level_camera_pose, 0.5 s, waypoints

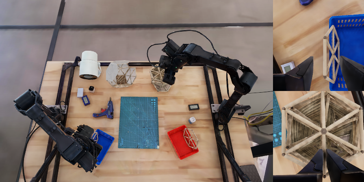R 161 904 528, -33 94 9, 30 1 95, 4. L -249 926 168, -1 93 36, 87 18 -46, 33. Camera 1054, 0 91 42, 100 0 0
R540726382467594509530501595004 L438732292499593536587518454033

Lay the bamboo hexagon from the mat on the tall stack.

R540728382467594509530501595016 L437737293501593536587517453030
